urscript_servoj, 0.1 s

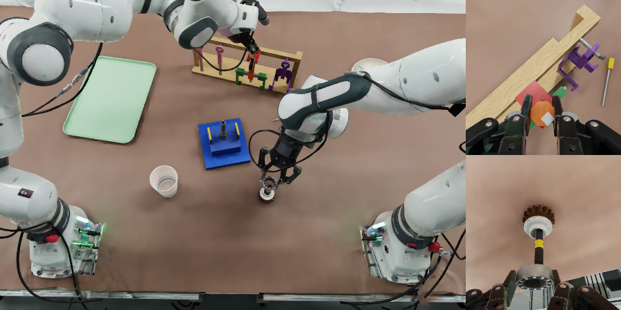R joints 19 2 36 -149 57 132 40, 122 -121 123, -55 34 -76, -52 -86 -2, 44. L joints -16 38 -37 -92 28 154 -2, 558 -69 242, 29 -45 -85, -86 -52 -2, 22. Camera -262 6 1100, 44 -1 -90, 1 -100 2
servoj([0.3271, 0.0329, 0.6213, -2.5938, 0.9927, 2.3078, 0.6962]) # right
rq_move(124) # right
servoj([-0.2802, 0.6551, -0.6404, -1.6032, 0.4854, 2.6837, -0.0334]) # left
rq_move(190) # left

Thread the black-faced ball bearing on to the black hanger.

rq_move(243) # right
servoj([-0.2889, 0.6680, -0.6418, -1.5688, 0.4806, 2.6474, -0.0267]) # left
rq_move(254) # left
